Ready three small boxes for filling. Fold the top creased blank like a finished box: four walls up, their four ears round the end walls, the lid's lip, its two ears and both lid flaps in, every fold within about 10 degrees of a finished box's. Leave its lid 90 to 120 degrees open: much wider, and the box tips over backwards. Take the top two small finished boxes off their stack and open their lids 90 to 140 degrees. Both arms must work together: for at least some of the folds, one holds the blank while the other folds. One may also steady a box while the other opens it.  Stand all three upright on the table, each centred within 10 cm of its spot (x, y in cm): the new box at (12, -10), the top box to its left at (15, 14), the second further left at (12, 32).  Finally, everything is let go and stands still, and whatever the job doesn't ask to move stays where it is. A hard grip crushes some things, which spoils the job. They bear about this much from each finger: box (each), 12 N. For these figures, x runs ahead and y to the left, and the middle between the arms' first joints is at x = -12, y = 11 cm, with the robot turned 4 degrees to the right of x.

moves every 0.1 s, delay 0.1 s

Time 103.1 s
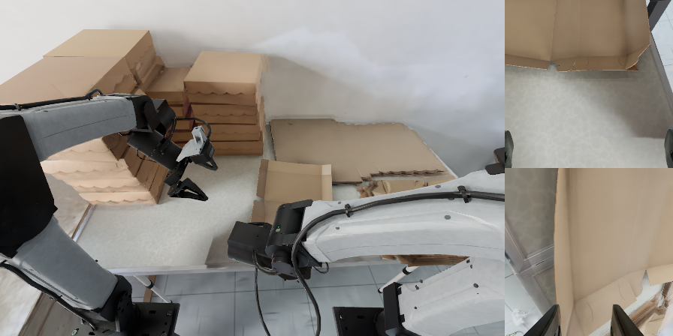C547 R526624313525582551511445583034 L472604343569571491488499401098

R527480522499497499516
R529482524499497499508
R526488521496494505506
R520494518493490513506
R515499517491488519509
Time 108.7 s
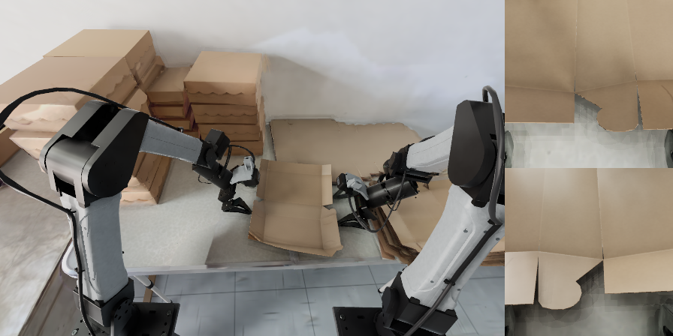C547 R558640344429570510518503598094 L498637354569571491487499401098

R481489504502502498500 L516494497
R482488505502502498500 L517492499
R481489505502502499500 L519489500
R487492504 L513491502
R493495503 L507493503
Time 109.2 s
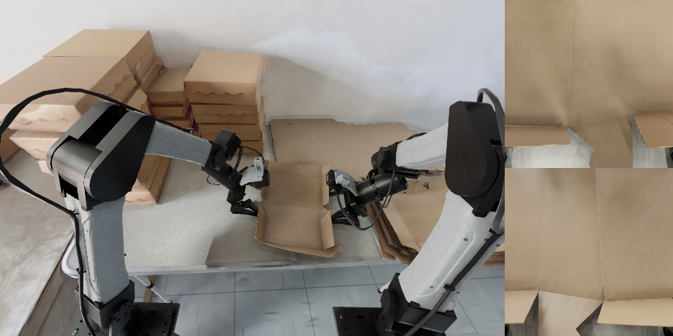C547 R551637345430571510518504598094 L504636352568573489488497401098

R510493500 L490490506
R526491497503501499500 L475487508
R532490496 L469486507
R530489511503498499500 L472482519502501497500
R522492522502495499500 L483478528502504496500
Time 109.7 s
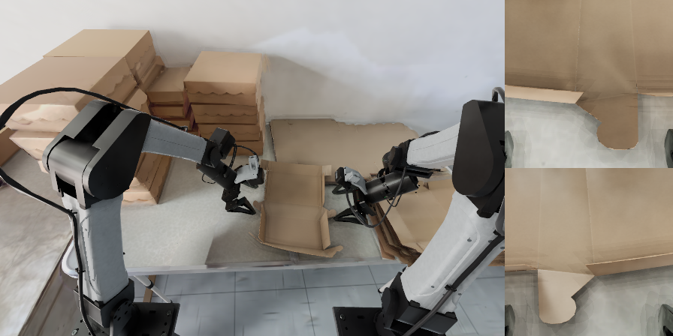C547 R559635346431571513522503598094 L498636354567574491491495401098

R513497520500495499500 L494478525503505496500
R509498521499496499500 L498487525500505497500
R507497524498496499500 L498496521496506498500
R508497527498496499500 L499498522496505498500
R498498517498497499500 L504497511497504498500
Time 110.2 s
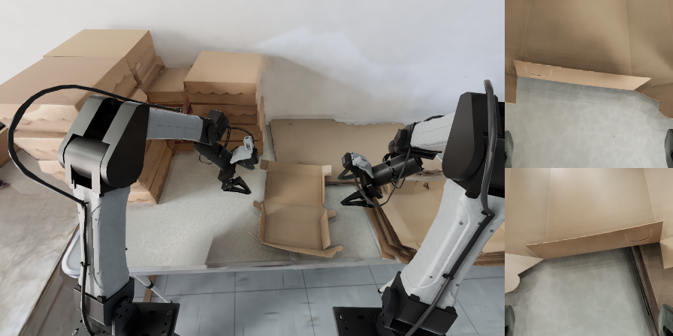C547 R565632358430570512518500598094 L497630369568573493488501401098

R487499503497498499500 L509496496496503498500
R478497497497499499500 L516494490496503498500
R476494499 L521492490497502498500
R478491500 L523491491497501498500
R481485502 L521490492497500498500
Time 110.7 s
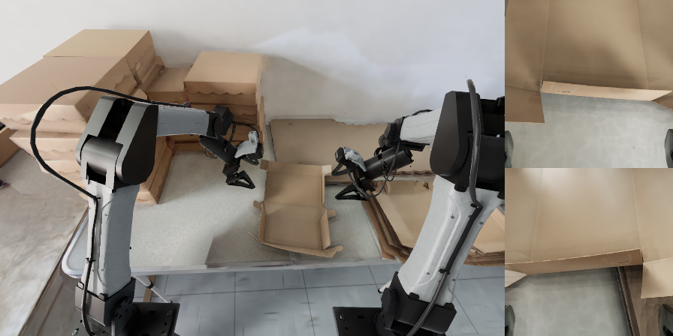C547 R560632361429570507514504599094 L501629371568573490485500401098

R483484504503502498500 L518489495
R482485504503501499500 L516490496
R487490503 L511492498
R492493502 L507494500
R504486494503502499500 L494487496
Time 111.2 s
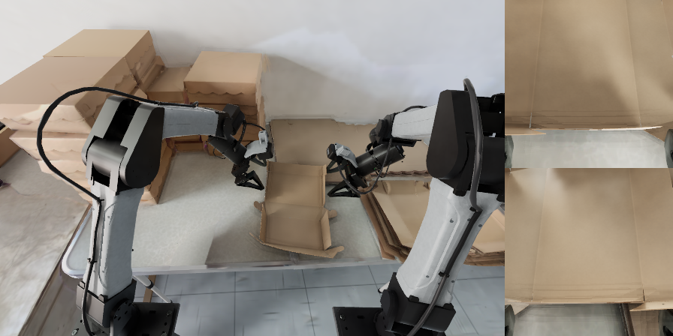C547 R555629361430571507514505599094 L507627368568573488485498401098

R513479485503502499500 L482480490
R520473479503501499500 L474472484
R525472474 L468464480
R516482478 L476468487502501497500
R506491484 L486479490502502497500
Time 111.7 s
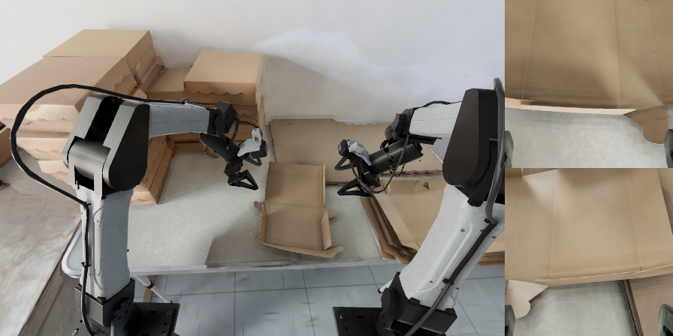C547 R561622357430571512518502598094 L501621365568573489487497401098

R500497490499497499500 L495490491500503497500
R499499493 L497494491499502498500
R499499495 L498494492499502497500
R500499496 L498493493500502497500
R500499496 L498493494
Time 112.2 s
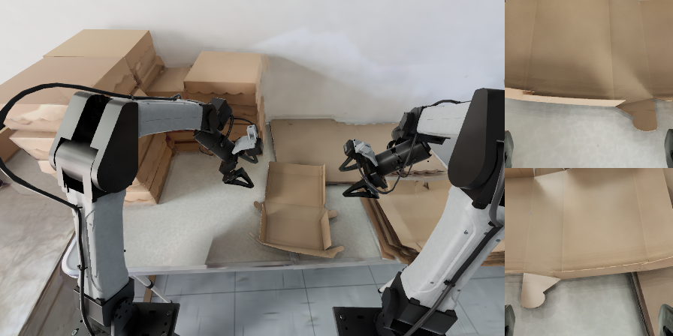C547 R562620355429570510517503599094 L499619364568573489486498401098

R500499497 L499492497
R500500498 L499492500
L500496501
hold
hold
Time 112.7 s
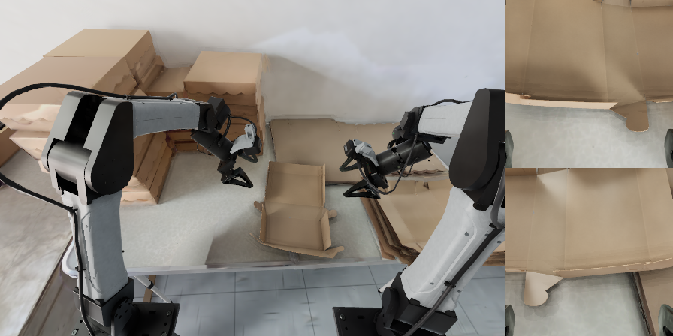C547 R562620354430571510516502599094 L499617363569571488485499401098

hold
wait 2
R497500504498505499496 L503502486504500500495
R495500508496510497500 L506503472509500499495
R494500511495513496500 L508502464512500498495
R495499516494516495495 L514497468517499497495
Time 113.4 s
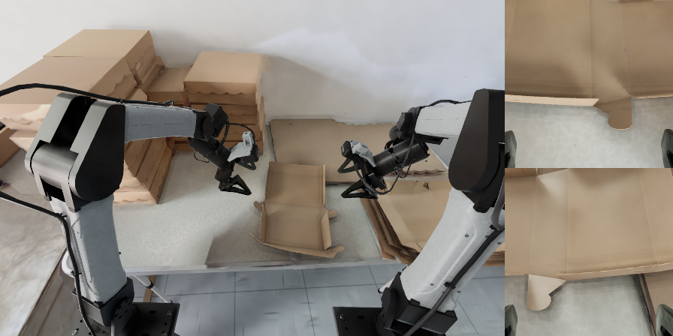C547 R560620354432572510519505598091 L497619355569571488484499401094

R496500518493518494495 L516497474520498496495
R497502518493518494500 L514500478519496497495
R497502518493519494495 L514500479519496497495
R497502519493520494495 L515499480520495496495
R498501519494520494500 L514499481520495496495
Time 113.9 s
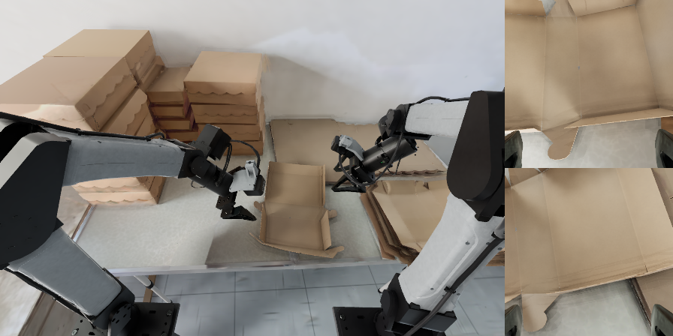C547 R557620357439578513535512593083 L501620336572569498481517403085

R497500519494520494495 L514498480520494495495
R498500519494520494495 L515496481520494495495
R498500520495519494500 L514495481519493495495
R498499522495520494495 L517497482518493494495
R497497525496522493495 L518500483518492494495
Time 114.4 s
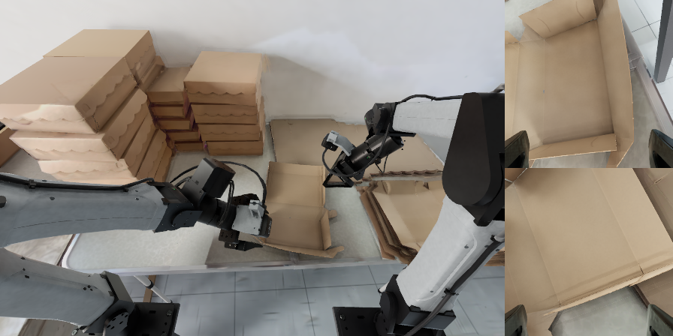C547 R553622360449585514553518582077 L504622319574566509479536409077

R498495525497520494495 L517501490515491495495
R498495528497521493495 L520507497511490495495
R497495530496523493495 L525511503509490494495
R499497526497519495500 L520509508506491495495
R498502525495520494495 L515512515505492495495
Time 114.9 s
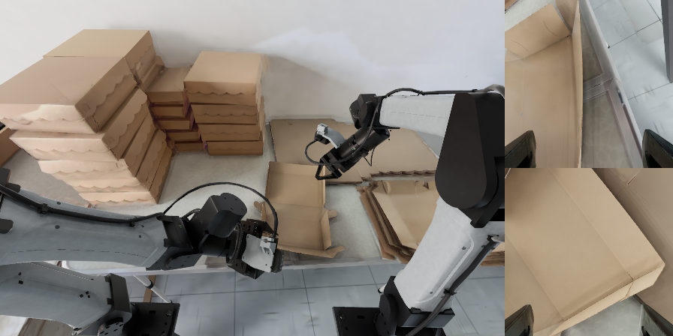C547 R550620365460590518571518568069 L510629309575564516479546414068

R498506524493522493495 L512509523505492494495
R494506527491525492495 L509507522504493494495
R493505527491526492495 L506502516503494495495
R495506526490528492495 L506494512504495495495
R496507524490528491495 L506493510504496495495
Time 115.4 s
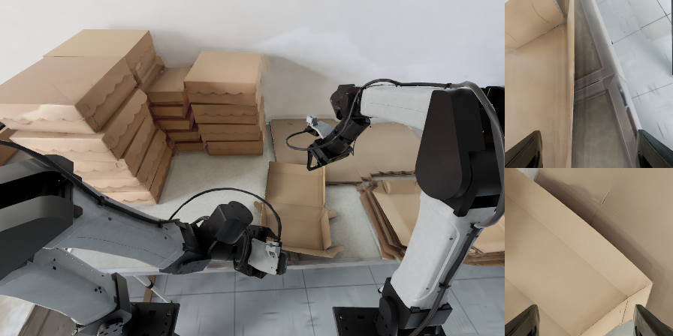C547 R546619371472595517586517549061 L512634312575563519482548414060

R496507523489529491495 L505495509503496497495
R495507522489528491495 L504497508502496497495
R495507521489528491495 L503498509494496500495
R496508519489528491495 L502497509485497502495
R496510517488528490495 L503495510478498503495
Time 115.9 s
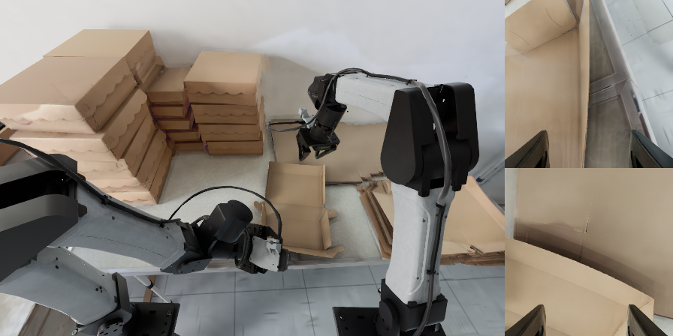C547 R541619379486598511597512520052 L513633314576562521485548413051

R496510515488528490495 L504495505474500503495
R498516517488526490495 L501502498471502505495
R499522517489524491495 L498507493468503506495
R504536514491518493495 L498506491468504506495
R508547509493512494495 L498504491469504505495
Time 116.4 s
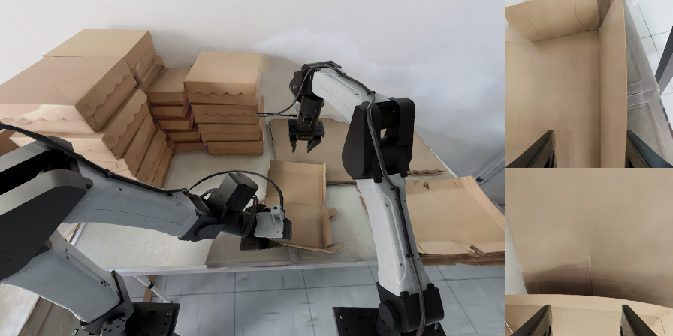C547 R537621389496600503600504492044 L515631321574567507489522403043

R508541504495507495495 L498502489475504504495
R506527501498505497495 L498501487483503503495
R503517497501504498500 L498501486489503502495
R502507495502503498500 L499500489493503501495
R500489498506502499500 L500499492495503500495
